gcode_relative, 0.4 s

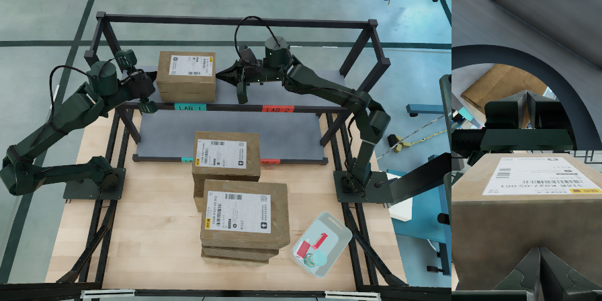R 245 48 353, 6 98 -20, 100 -5 1, 0. L 238 244 367, 76 -59 -27, 50 27 82, 0. Camera -331 45 1028, 43 -2 -90, 0 -100 3

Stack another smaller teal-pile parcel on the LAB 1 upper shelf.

T1 G91 G1 X-32.8 Y-19.3 Z41.7 A-2.5 B1.8 C-1.6 S0.0
T2 G91 G1 X-26.3 Y0.5 Z32.9 A0.4 B2.4 C-3.1 S0.0
